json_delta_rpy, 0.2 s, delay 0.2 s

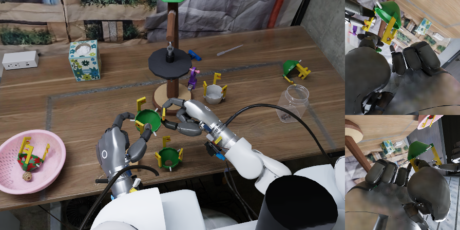R 387 99 255, 26 88 -41, -96 19 -20, 7, tips -70 -145 229, -69 -162 229, -35 -137 137, -14 -139 133, 0 -145 126. L 343 166 296, 75 -54 -39, 63 75 19, 38, tips -83 135 216, -81 182 217, -43 145 119, -22 148 117, -5 154 112. Camera -173 166 968, 61 -11 -78, -17 -99 0

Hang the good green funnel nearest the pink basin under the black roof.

{"right": {"position": {"x": -0.3, "y": 0.4, "z": 1.5}, "grip": 0.00}, "left": {"position": {"x": -7.2, "y": 5.2, "z": 3.3}, "grip": 0.43}}
